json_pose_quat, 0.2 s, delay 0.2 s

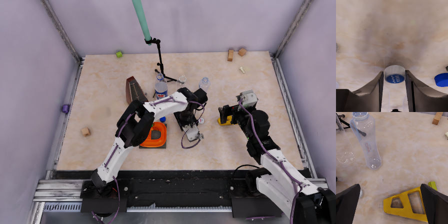R 308 -227 169, 94 27 -20, 27 -96 0, 87. L 328 -26 22, 3 1 -100, -37 93 0, 30. Camera -170 12 966, 49 3 -87, 0 -100 -3
{"right": {"position": [0.308, -0.227, 0.169], "rotation": [0.086, -0.766, -0.108, -0.628], "gripper": 0.087}, "left": {"position": [0.328, -0.026, 0.022], "rotation": [0.016, -0.190, 0.982, 0.001], "gripper": 0.030}}

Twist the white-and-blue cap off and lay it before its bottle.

{"left": {"position": [0.319, -0.024, 0.015], "rotation": [0.000, -0.177, 0.984, 0.010], "gripper": 0.058}}
